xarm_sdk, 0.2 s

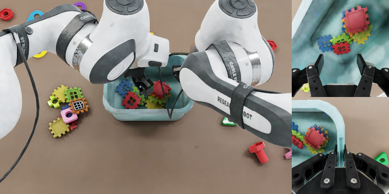R 507 -110 100, -1 12 -99, 6 -99 -12, 14. L 492 47 111, -1 -2 -100, -75 -67 2, 70. Camera 150 0 856, 38 2 -93, 6 -100 1
right.set_servo_cartesian([506.8, -109.7, 99.8, -173.3, 0.3, 3.5])
right.set_gripper_position(136)
left.set_servo_cartesian([492.2, 47.0, 110.7, 178.7, -0.6, -48.2])
left.set_gripper_position(677)

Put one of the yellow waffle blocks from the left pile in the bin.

right.set_servo_cartesian([506.8, -109.8, 99.8, -173.3, 0.3, 3.5])
right.set_gripper_position(0)
left.set_servo_cartesian([487.1, 62.3, 152.4, 179.9, -0.2, -48.3])
left.set_gripper_position(749)
